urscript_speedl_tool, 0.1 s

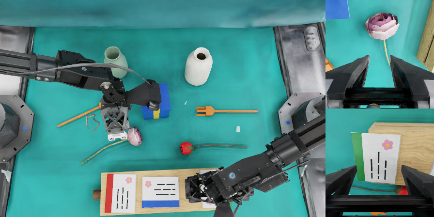R 145 727 39, 10 99 0, -99 10 -4, 70. L -107 742 209, 6 97 -25, 11 -25 -96, 30. Camera 827, 1 94 33, 100 -2 0

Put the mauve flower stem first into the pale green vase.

speedl(in_tool([0.000, 0.000, 0.000, 0.00, 0.00, 0.00]), a=5) # right
rq_move(1) # right
speedl(in_tool([-0.009, 0.005, 0.054, 0.01, 0.02, -0.14]), a=5) # left
rq_move(145) # left
